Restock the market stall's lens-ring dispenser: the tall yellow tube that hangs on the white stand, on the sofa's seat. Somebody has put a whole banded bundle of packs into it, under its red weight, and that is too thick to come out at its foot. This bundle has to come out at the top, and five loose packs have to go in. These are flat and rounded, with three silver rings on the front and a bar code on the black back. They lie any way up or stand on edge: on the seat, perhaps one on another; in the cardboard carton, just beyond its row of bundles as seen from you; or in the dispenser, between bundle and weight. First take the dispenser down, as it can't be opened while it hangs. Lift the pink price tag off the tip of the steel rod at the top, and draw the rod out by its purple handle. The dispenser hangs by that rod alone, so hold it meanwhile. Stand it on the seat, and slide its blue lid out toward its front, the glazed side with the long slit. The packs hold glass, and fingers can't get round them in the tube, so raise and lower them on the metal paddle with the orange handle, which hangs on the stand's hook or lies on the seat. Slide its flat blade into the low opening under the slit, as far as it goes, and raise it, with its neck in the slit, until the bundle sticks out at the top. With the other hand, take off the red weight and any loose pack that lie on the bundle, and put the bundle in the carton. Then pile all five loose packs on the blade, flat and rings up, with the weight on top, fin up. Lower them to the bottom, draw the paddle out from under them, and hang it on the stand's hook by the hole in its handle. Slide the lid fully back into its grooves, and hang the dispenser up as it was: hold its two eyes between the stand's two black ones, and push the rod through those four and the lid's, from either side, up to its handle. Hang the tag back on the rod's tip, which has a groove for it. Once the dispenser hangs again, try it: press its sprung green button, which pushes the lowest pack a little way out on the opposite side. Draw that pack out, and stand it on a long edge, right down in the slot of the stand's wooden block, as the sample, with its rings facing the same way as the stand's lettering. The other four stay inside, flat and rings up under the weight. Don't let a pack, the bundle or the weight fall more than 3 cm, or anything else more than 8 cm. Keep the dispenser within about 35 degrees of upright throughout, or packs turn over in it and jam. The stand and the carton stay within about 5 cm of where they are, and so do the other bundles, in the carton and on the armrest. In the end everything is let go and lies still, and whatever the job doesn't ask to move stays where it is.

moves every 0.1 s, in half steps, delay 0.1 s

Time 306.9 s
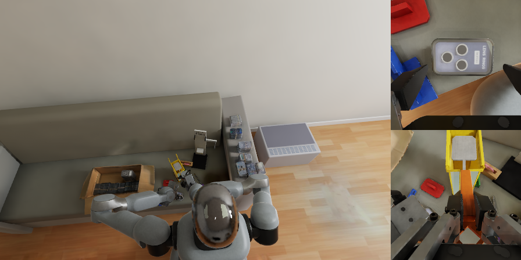C556 R474833374467575558588501548014e588783340 L459873352509596526595500470098e384753302

L497500503
L497500503
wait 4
L500522506
L503542514503502501500
L503552514
L500552506
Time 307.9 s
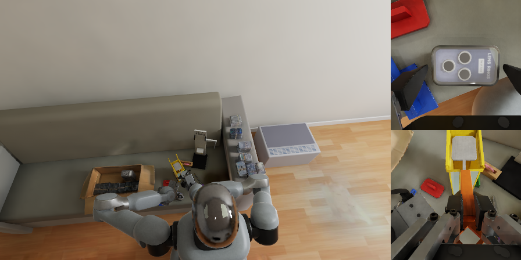C556 R474833374467575558588501548014e588783340 L459879356509596527595500469098e386755304

L500540506
L501532504
L502518499
L501508496
L503504497498500501460
